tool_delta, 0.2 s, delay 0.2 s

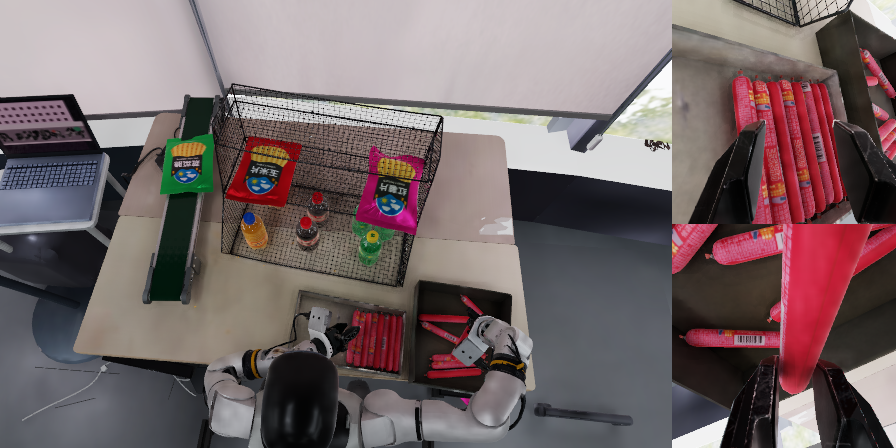R 350 1012 225, 6 92 38, -76 -20 62, 16. L 47 1031 218, 69 49 53, 69 -66 -30, 38. Camera 1113, 1 90 44, 100 -1 0

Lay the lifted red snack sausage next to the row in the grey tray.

R521549495483491494484 L508505497487508500501
